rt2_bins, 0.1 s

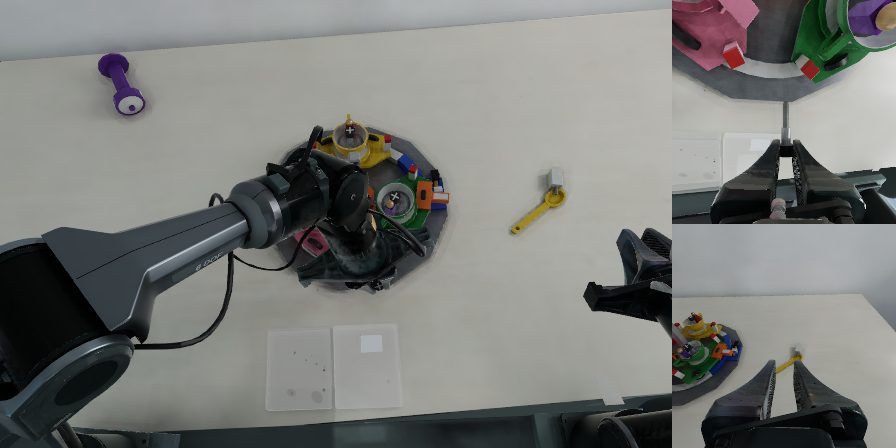R 189 -305 222, 91 1 -42, 0 -100 -2, 19. L 209 -39 86, -11 -25 -96, 18 -96 23, 14. Camera 2 0 695, 43 2 -90, -4 -100 -4

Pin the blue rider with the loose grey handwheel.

0 128 128 128 128 128 128 210 131 130 131 125 134 139 255
